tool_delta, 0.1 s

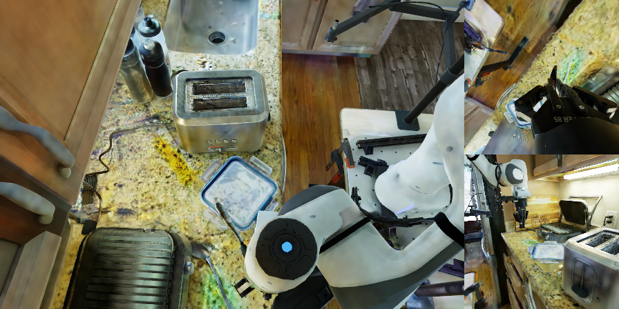R 66 693 59, 1 100 0, -82 1 -58, 19. Camera 850, 0 89 45, 100 0 0

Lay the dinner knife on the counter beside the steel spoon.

R531538515499500507490
